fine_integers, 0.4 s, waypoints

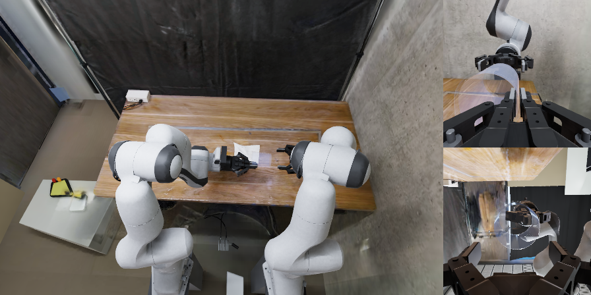R 445 -224 211, 2 100 -2, -100 2 1, 85. L 412 -106 196, -2 -100 -4, -100 2 4, 5. Camera -157 7 1246, 53 3 -85, 5 -100 -1
44470,-22433,21141,-12035,12452,11873,8491,41197,-10600,19641,12438,-12220,11463,517

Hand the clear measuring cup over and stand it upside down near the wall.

44847,-22498,21141,-11865,12202,11869,8491,41850,-10729,21023,12081,-12066,12131,11
